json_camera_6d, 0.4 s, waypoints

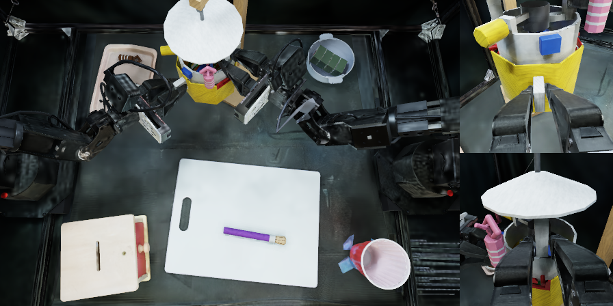R -8 -173 511, -77 -62 15, 63 -75 18, 13. L -104 -140 584, 74 -58 33, 65 75 -14, 12. Camera 721, 1 -24 -97
{"right": {"position": [-0.008, -0.173, 0.511], "rotation": [0.001, -0.236, -0.972, 0.634, -0.751, 0.183], "gripper": 0.013}, "left": {"position": [-0.104, -0.140, 0.584], "rotation": [0.165, -0.325, -0.931, 0.650, 0.746, -0.145], "gripper": 0.012}}

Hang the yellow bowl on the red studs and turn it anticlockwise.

{"right": {"position": [-0.008, -0.172, 0.511], "rotation": [-0.001, -0.241, -0.971, 0.639, -0.747, 0.185], "gripper": 0.000}, "left": {"position": [-0.104, -0.142, 0.574], "rotation": [0.159, -0.323, -0.933, 0.649, 0.746, -0.147], "gripper": 0.000}}
